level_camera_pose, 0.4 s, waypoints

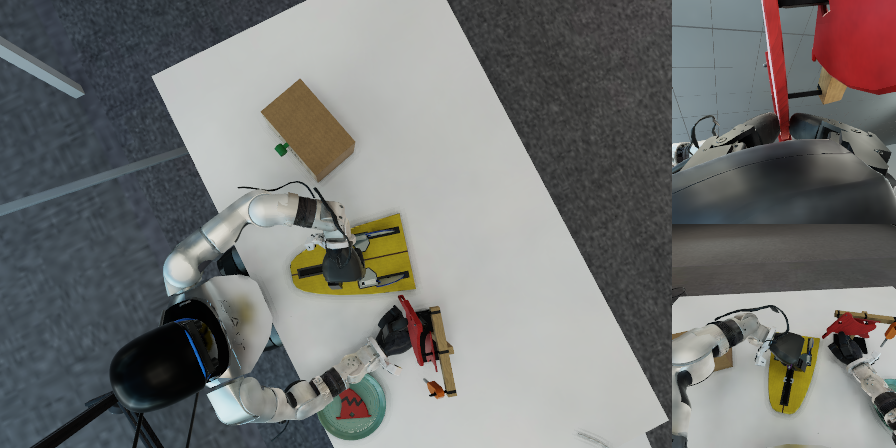R 165 932 -178, 13 -80 59, 94 29 19, 6, tips -20 75 119, -21 96 120, -53 48 55. L 13 981 -58, -1 100 -1, -17 -1 -99, 16, tips 23 70 120, 27 103 117, 58 47 55. Camera 1049, 0 100 4, 100 0 0
R541733206513420559594529519006t500500500i500500500m500500500 L503745235499600499483499401016t500500500i500500500m500500500

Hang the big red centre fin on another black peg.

R540733207516417554594530519000 L503745236499600499483499402000i500501500
